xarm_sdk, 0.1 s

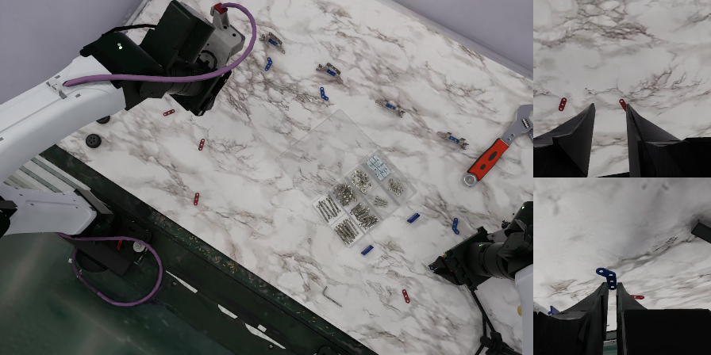R 290 -330 35, -1 1 -100, -49 -87 -1, 8. L 324 241 123, 45 -9 -89, -20 -98 0, 29. Camera 149 -12 770, 15 10 -98, 52 -85 -1
right.set_servo_cartesian([290.0, -330.1, 34.6, -179.6, 0.7, -29.2])
right.set_gripper_position(79)
left.set_servo_cartesian([324.1, 241.3, 122.9, -179.8, -27.2, -11.4])
left.set_gripper_position(286)

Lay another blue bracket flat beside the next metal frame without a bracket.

right.set_servo_cartesian([289.3, -329.3, 36.1, -179.6, 0.4, -28.9])
right.set_gripper_position(0)
left.set_gripper_position(290)
